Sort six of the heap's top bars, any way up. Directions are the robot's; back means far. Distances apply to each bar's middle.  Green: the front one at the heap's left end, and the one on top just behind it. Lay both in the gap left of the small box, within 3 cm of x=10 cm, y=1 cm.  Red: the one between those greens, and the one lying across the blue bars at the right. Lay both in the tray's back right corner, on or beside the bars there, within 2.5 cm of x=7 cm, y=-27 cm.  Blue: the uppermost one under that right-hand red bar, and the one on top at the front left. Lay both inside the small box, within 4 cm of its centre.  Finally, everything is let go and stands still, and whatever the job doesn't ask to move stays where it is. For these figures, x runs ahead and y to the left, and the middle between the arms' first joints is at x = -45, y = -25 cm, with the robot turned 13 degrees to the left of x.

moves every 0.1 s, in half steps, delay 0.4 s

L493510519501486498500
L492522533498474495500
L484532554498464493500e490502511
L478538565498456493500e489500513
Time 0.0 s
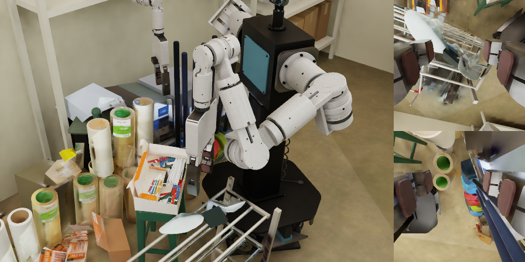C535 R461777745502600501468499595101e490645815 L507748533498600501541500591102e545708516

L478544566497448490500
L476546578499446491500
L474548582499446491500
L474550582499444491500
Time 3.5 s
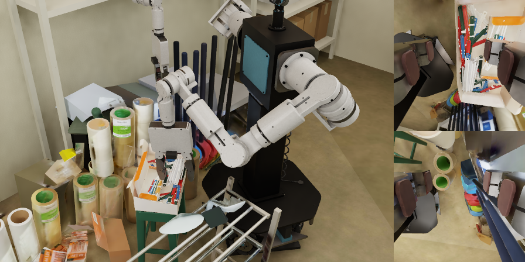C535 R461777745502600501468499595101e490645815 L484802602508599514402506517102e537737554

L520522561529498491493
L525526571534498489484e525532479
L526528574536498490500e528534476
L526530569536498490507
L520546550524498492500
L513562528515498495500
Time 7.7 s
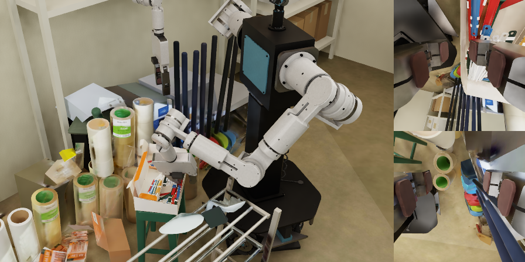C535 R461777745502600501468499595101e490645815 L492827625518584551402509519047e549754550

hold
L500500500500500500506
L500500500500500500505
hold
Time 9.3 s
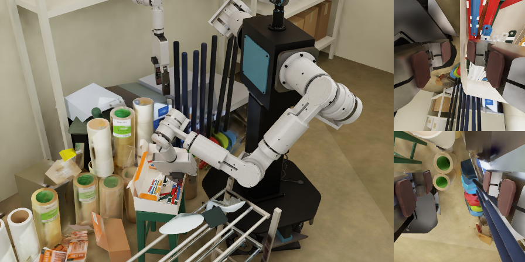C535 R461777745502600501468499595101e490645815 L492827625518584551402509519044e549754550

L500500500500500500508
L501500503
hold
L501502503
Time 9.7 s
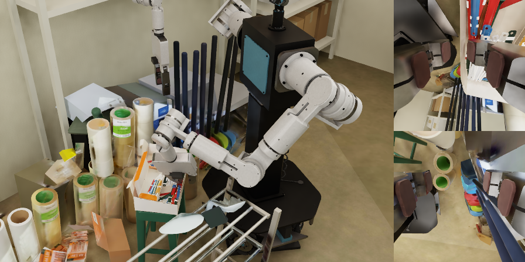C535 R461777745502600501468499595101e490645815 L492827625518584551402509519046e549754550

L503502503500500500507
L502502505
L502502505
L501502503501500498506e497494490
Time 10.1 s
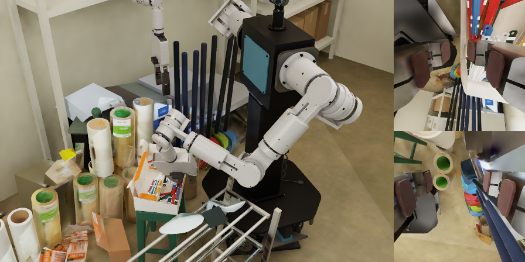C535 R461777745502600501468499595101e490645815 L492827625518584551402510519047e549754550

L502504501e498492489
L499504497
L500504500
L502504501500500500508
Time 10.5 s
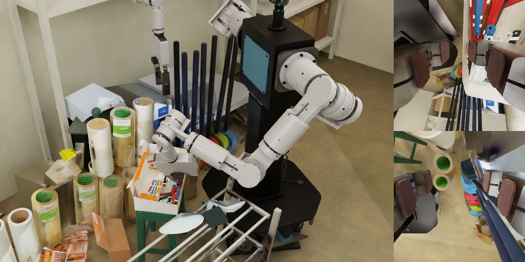C535 R461777745502600501468499595101e490645815 L493827627518584551402510519048e550754550

L502504501
hold
L500504500
L500506500498500499507
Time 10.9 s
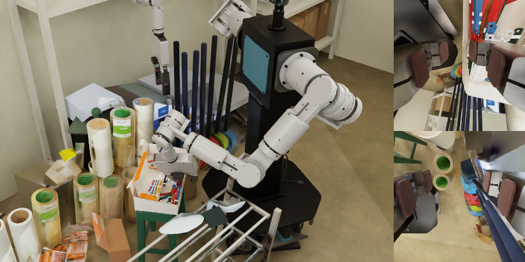C535 R461777745502600501468499595101e490645815 L493828627519584551402510519050e549754549

hold
Le502498490
L500504500500500500506e502498488
L501504498
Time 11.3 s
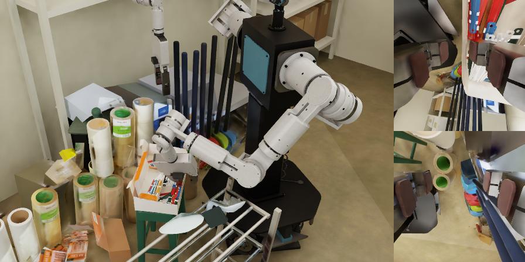C535 R461777745502600501468499595101e490645815 L493828627519584551402510519049e549754549

L501504498
L500504500
L500500500
L500500500
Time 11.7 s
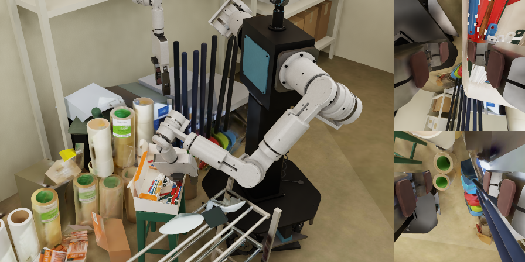C535 R461777745502600501468499595101e490645815 L493829627519584551402510519047e549753548

L500500500
L502496501
L503496499
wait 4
L495488485491498501500
L489474471482496502500
L482482444467492503500
L479496424454490504500
L482500438463492503500
L485498458473494503505
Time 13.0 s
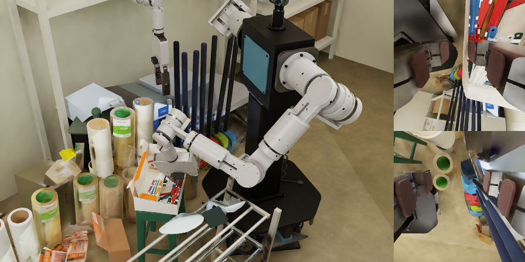C535 R461777745502600501468499595101e490645815 L493828625518586547402512517047e548752548

L493500478487498502500
L497498497
hold
L500500500500500500505
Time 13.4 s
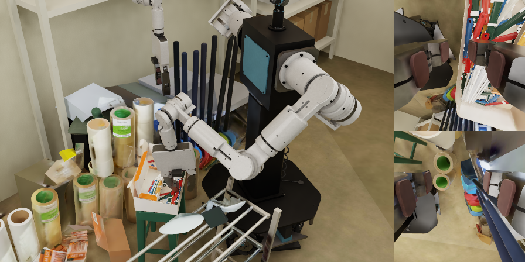C535 R461777745502600501468499595101e490645815 L489827612514596523401513507049e543747550

L500500500500500500505
hold
hold
L500500500500500500507
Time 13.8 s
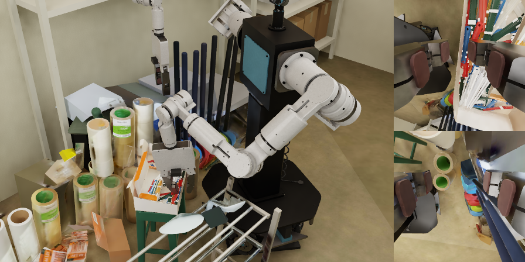C535 R461777745502600501468499595101e490645815 L489827610514597520401513506048e542745551

hold
hold
hold
L500500500500500500508
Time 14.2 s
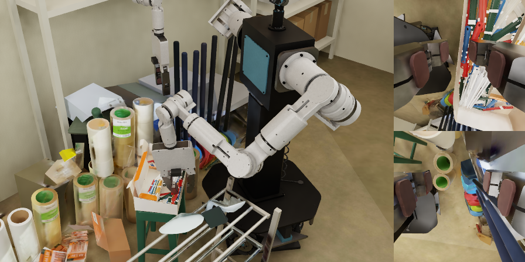C535 R461777745502600501468499595101e490645815 L489827610513597520401513506050e542745551

hold
hold
L499500502500500500505
L500500500500500500505
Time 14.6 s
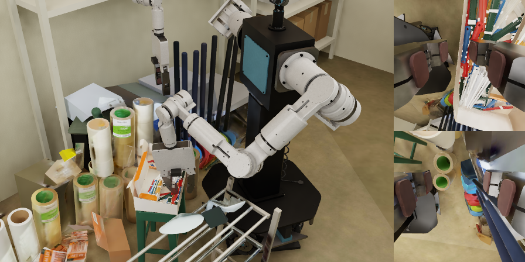C535 R461777745502600501468499595101e490645815 L489827610513597520401513506050e542745551

hold
hold
L500500500500500500508
hold
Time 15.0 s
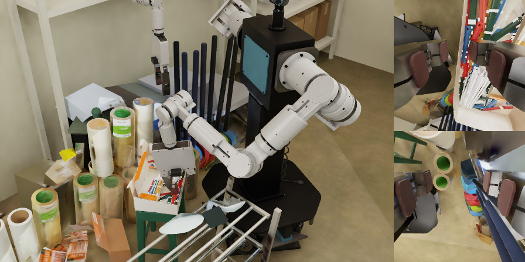C535 R461777745502600501468499595101e490645815 L489827610514597520401513506048e542745551

hold
hold
L500500500500500500507
hold
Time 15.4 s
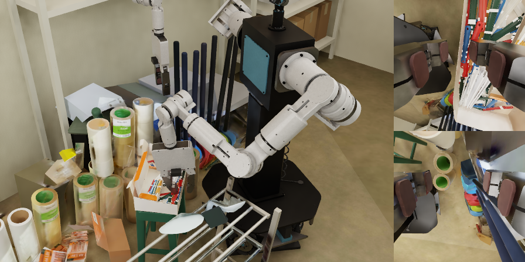C535 R461777745502600501468499595101e490645815 L489827610514597520401513506047e542745551

hold
L500500500500500500506
hold
hold
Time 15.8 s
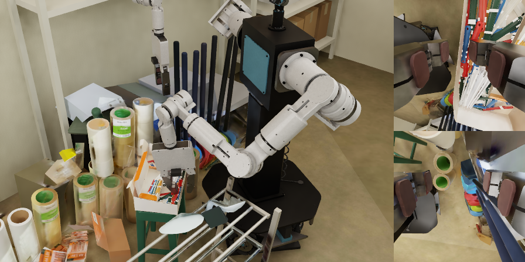C535 R461777745502600501468499595101e490645815 L489827610514597520401513506045e542745551

hold
L500500500500500500508
hold
hold
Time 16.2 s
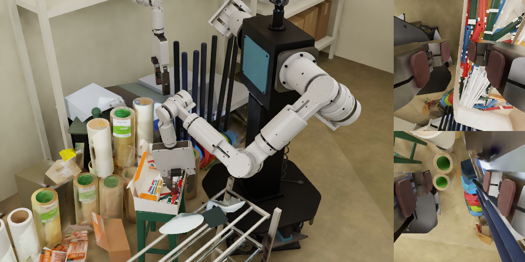C535 R461777745502600501468499595101e490645815 L489827610514597520401513506043e542745551

L500500500500500500505
L499500502500500500507
hold
hold
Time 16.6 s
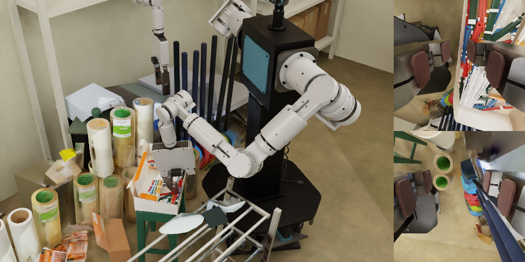C535 R461777745502600501468499595101e490645815 L489827610514597520401513506043e542745551

L500500500500500500507
hold
hold
hold
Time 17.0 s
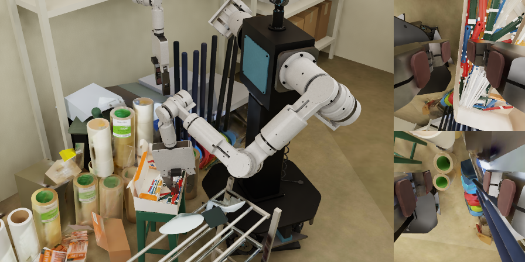C535 R461777745502600501468499595101e490645815 L489827610514597520401513506045e542745551

L501500498500500500509
hold
hold
L500500500500500500505
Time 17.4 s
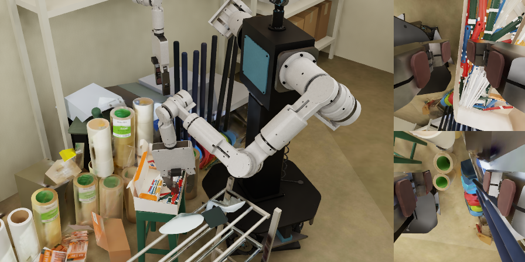C535 R461777745502600501468499595101e490645815 L489827610514597520401513506046e542745551

hold
hold
hold
L500500500500500500508
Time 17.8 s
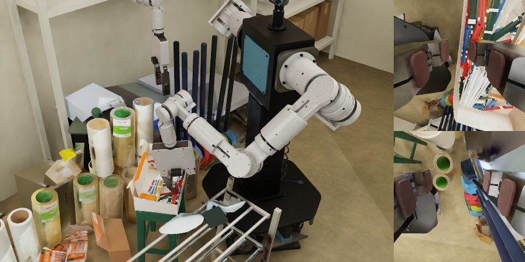C535 R461777745502600501468499595101e490645815 L489827610514597520401513506048e542745551

hold
hold
hold
L500500500500500500507
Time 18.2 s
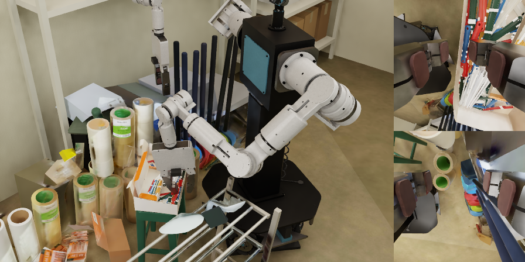C535 R461777745502600501468499595101e490645815 L489827610514597520401513506049e542745551

L506500524515504499500
L513500547529510498500
L518502556536512496506
L518500560539512497500
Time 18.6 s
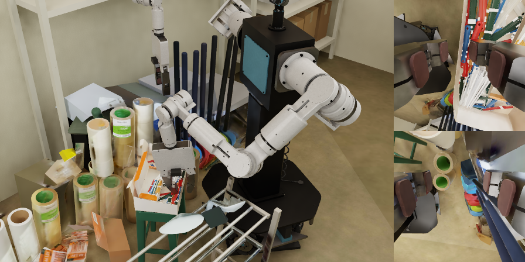C535 R461777745502600501468499595101e490645815 L489827610514597520401513506049e542746551

L515502546532508499500
L509502533524506498500
L505502517511504498508
L501500504
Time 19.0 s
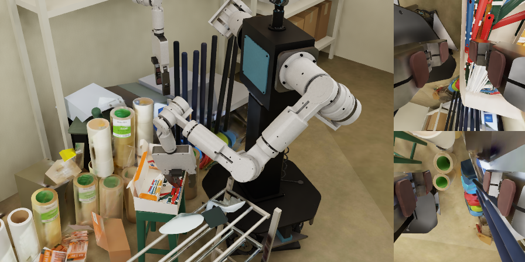C535 R461777745502600501468499595101e490645815 L491826620517591539402511517048e545748548

hold
L500500500500500500505
L500500500500500500506
hold
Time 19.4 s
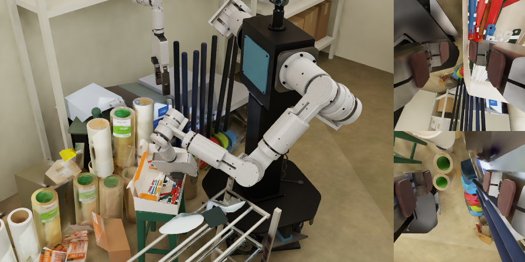C535 R461777745502600501468499595101e490645815 L493827625520584550403510522046e548751547

hold
L500500500500500500508
hold
hold
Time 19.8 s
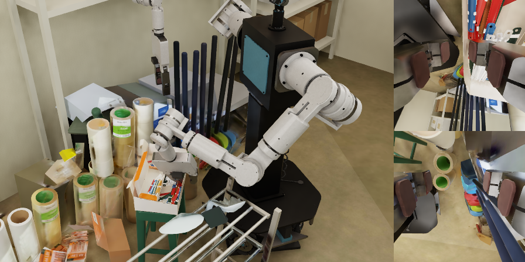C535 R461777745502600501468499595101e490645815 L493827626520584550403510522044e548751547

hold
L500500500500500500507
hold
hold
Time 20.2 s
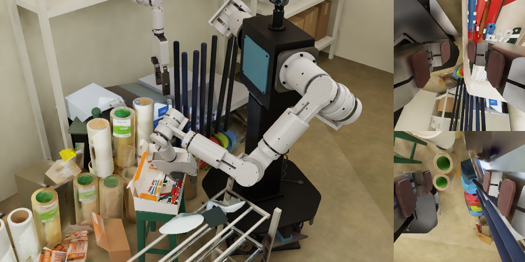C535 R461777745502600501468499595101e490645815 L493827626520584550403510522043e548751547

L500500500500500500506
L500500500500500500505
hold
hold
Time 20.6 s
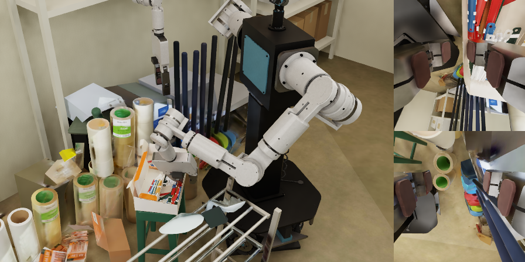C535 R461777745502600501468499595101e490645815 L493827626520584550403510522043e548751547

L500500500500500500508
hold
hold
hold
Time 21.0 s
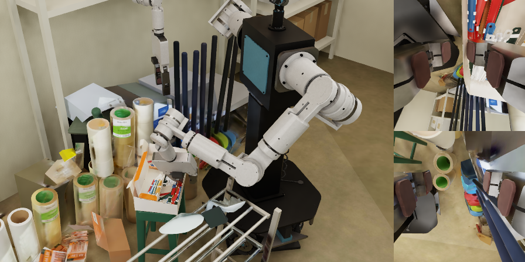C535 R461777745502600501468499595101e490645815 L493827626520584550403510522045e548751547

L500500500500500500507
hold
hold
L500500500500500500507
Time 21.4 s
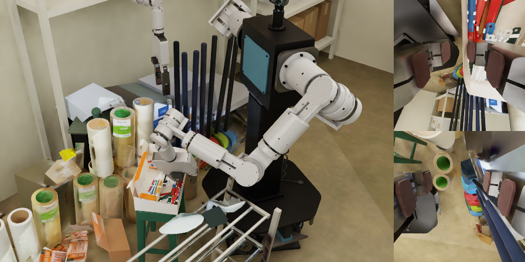C535 R461777745502600501468499595101e490645815 L493827626520584550403510522046e548751547

hold
hold
hold
L500500500500500500509
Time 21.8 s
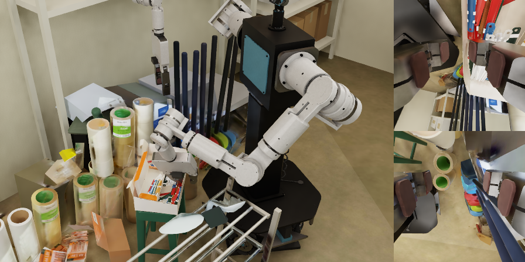C535 R461777745502600501468499595101e490645815 L493827626520584550403509522049e548751547

hold
hold
L500500500500500500505
L500500500500500500505
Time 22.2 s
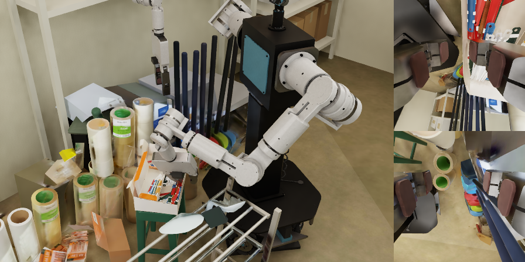C535 R461777745502600501468499595101e490645815 L493827626520584550403509522050e548751547

hold
hold
L500500500500500500507
hold
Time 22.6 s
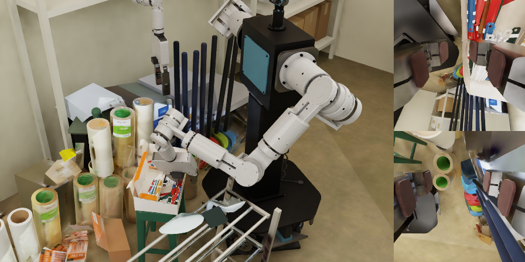C535 R461777745502600501468499595101e490645815 L493827626520584550403509522051e548751547

hold
hold
L500500500500500500508
hold
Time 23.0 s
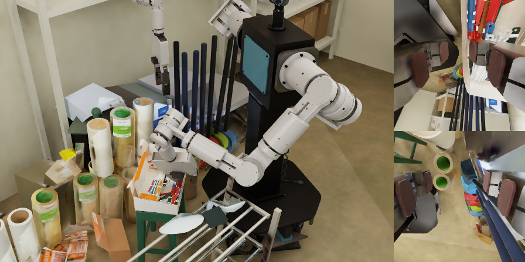C535 R461777745502600501468499595101e490645815 L493827626520584550403509522047e548751547

hold
L500500500500500500505
L502500501500500500507
hold
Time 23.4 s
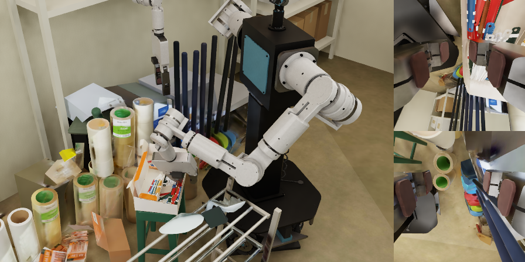C535 R461777745502600501468499595101e490645815 L493827626520584550403509522046e548751547

hold
L497500501500500500507
hold
hold
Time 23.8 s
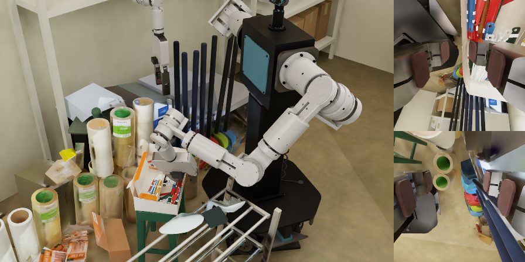C535 R461777745502600501468499595101e490645815 L493827626520584550403509522045e548751547

hold
L500500500500500500508
hold
hold
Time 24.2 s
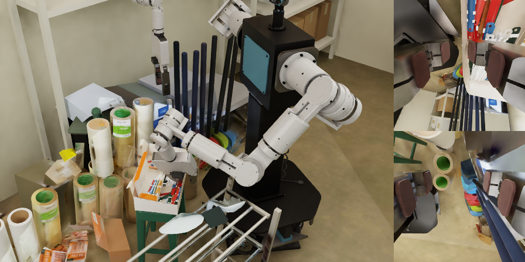C535 R461777745502600501468499595101e490645815 L493827626520584550403510522043e548751547

L500500500500500500505
L500500500500500500505
hold
hold
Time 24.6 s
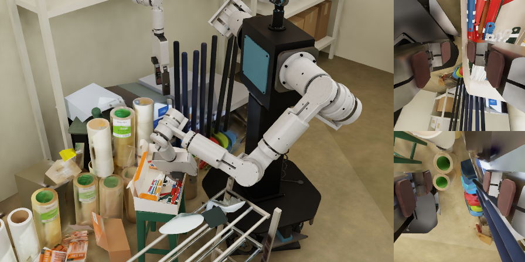C535 R461777745502600501468499595101e490645815 L493827626520584550403510522044e548751547

L500500500500500500507
hold
L502502501
hold
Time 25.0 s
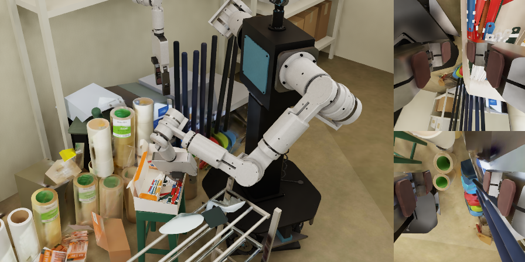C535 R461777745502600501468499595101e490645815 L493827626520584550403509522045e548751547

L500504500500500500509
L500506500
hold
L503504499500500500505
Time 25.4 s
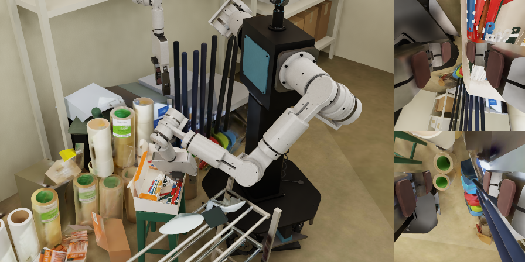C535 R461777745502600501468499595101e490645815 L493827626520584550403509522046e548751547

L503504499
L500506500
L500504500
L501502498500500500508
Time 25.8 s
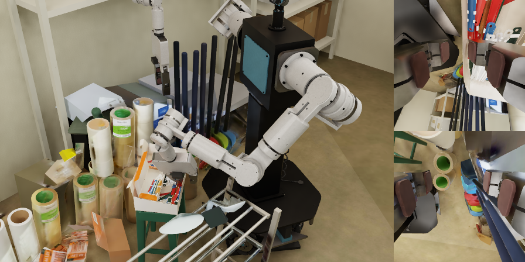C535 R461777745502600501468499595101e490645815 L493827626520584550403510522048e548751548

L499504496
hold
hold
L499500496500500500507
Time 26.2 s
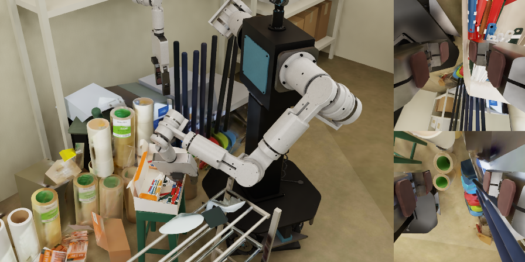C535 R461777745502600501468499595101e490645815 L493828626520584551403510522049e548752548

L499500496
L499500496
L499500496500500500506
L499500496
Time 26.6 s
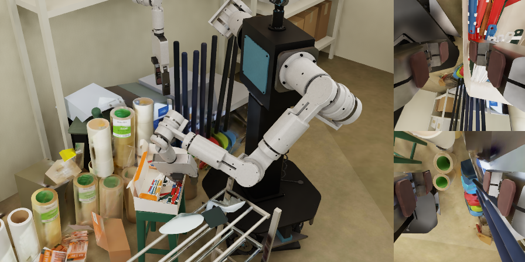C535 R461777745502600501468499595101e490645815 L493828626520584550403510522049e548752547

L499500496
L499500496
L498498495500500500508
L498500495
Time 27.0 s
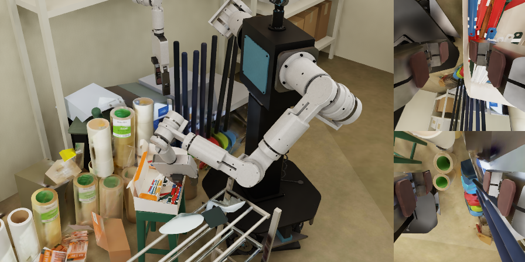C535 R461777745502600501468499595101e490645815 L493829625520584550403510522048e548752547

L498500495
hold
L499500497500500500507
L499500496
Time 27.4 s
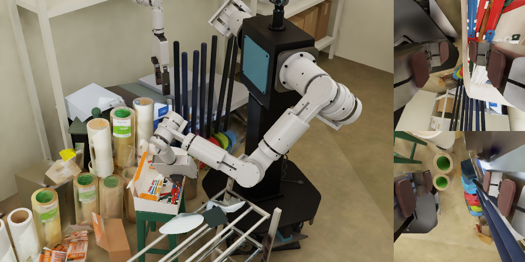C535 R461777745502600501468499595101e490645815 L493829624520584550403510522047e548752547

L499500496
L499500496500500500506
L499498496
L498498495
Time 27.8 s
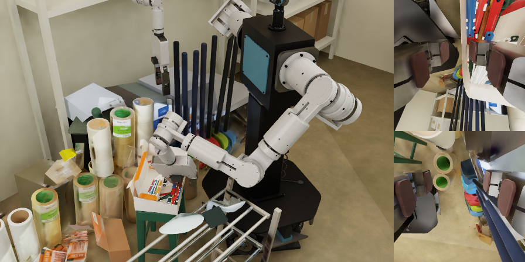C535 R461777745502600501468499595101e490645815 L492829623520584550403510522045e548751546

L499500496
L499500496500498500508
L499500496
L499500496
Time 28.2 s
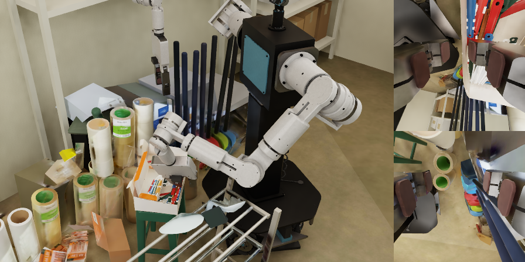C535 R461777745502600501468499595101e490645815 L492829622520584550403510522044e548751546

L498500495
L498500495500500500506
hold
hold
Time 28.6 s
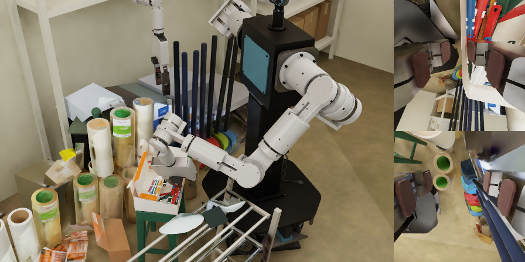C535 R461777745502600501468499595101e490645815 L492829621520584550403510522043e548751545

L500500500500500500507
hold
hold
hold
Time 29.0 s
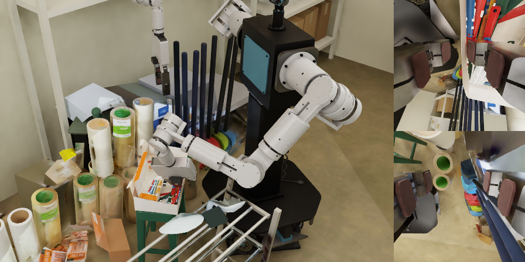C535 R461777745502600501468499595101e490645815 L492829621519584550403510522044e548751545

L500500500500500500506
hold
hold
L500500500500500500506
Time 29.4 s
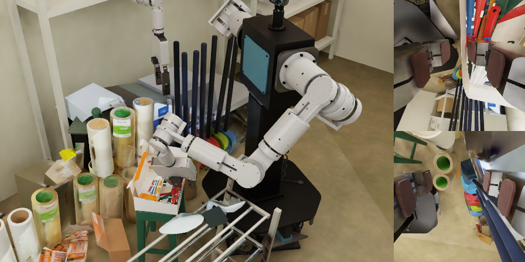C535 R461777745502600501468499595101e490645815 L492829621519584550403509522047e548751545

hold
hold
hold
L500500500500500500508
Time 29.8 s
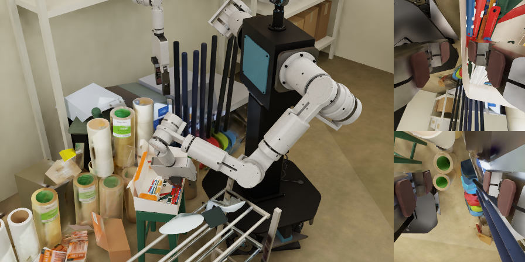C535 R461777745502600501468499595101e490645815 L492829621519584550403509522048e548751545

hold
hold
hold
L500500500500500500507
